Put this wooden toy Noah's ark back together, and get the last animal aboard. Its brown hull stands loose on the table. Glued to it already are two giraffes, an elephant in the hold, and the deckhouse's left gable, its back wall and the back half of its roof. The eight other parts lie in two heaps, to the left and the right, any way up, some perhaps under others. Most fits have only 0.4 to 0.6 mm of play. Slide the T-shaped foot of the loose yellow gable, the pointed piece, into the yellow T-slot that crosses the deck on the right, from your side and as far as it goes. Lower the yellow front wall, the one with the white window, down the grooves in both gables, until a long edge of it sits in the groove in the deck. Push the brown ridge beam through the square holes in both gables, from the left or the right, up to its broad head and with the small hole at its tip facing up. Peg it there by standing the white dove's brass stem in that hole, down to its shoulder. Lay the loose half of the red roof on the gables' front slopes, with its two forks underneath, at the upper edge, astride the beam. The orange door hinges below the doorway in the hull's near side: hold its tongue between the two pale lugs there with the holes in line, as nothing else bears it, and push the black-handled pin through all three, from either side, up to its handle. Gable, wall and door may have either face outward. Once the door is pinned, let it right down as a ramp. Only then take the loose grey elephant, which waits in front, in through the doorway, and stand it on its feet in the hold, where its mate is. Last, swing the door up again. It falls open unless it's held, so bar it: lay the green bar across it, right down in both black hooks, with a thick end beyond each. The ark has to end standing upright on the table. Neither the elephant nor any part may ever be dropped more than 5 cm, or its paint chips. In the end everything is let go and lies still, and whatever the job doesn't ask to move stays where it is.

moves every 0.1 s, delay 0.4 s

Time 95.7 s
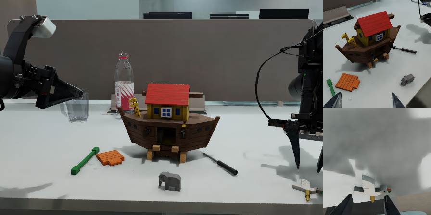C516 R576572385487593465591497459033 L464531374567531568571501429051

R498498494
R499498496
R499499498
hold
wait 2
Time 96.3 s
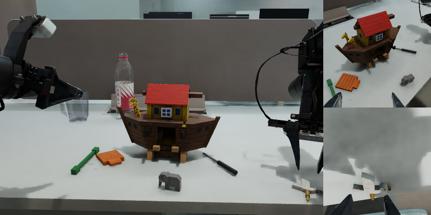C516 R576572384487592464591497459033 L464531374567531568571501429051

R499506499
R498510499
R498510500500500501500
R499509501
R500509501
R500509501
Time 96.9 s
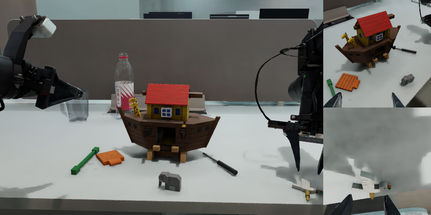C516 R575573383486592463591497459033 L464531374567531568571501429051

R500509501
R500509501
R499508501
R499505501501500500468
